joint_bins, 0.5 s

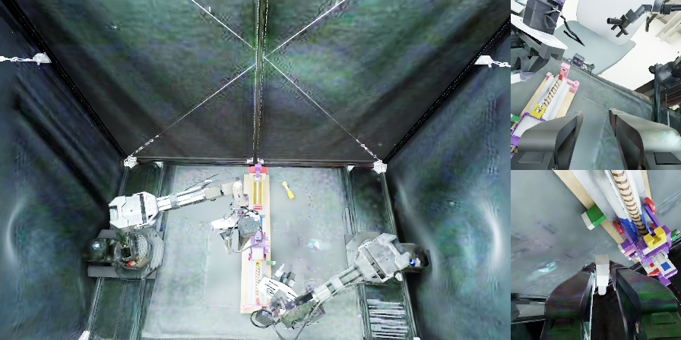R joints 30 17 1 -32 86 -19, -95 -79 159, 56 6 -83, 43 83 35, 11. L joints 18 14 -16 -50 104 72, -29 67 285, -78 1 -63, -29 88 37, 28. Camera -208 17 1216, 45 -1 -89, 2 -100 2

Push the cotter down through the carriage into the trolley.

130 134 113 112 132 108 0 130 130 138 107 124 129 121
